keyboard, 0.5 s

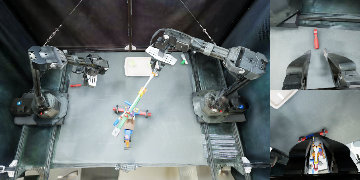R 117 750 450, -11 98 -19, 84 -1 -54, 14. L -307 933 476, -73 67 -10, -13 0 99, 30. Camera 974, 1 91 42, 100 -2 0

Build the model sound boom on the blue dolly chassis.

R> x14 L> a18 f16 s3 q1
